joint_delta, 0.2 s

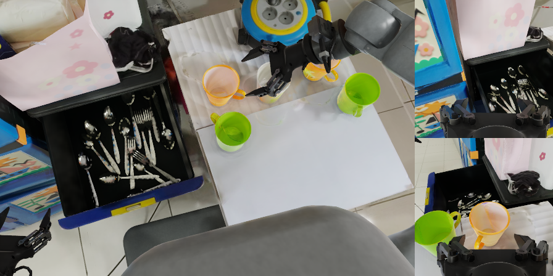R joints 35 17 -87 91 55 -3 -53, 477 -211 113, 14 71 -69, 98 -18 1, 89. L joints 117 -68 -72 -137 -23 34 31, 297 331 107, 78 -21 -59, -28 -96 -2, 89. Camera 105 -20 982, 28 -7 -96, -25 -97 0

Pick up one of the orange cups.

R488542499467503515489500
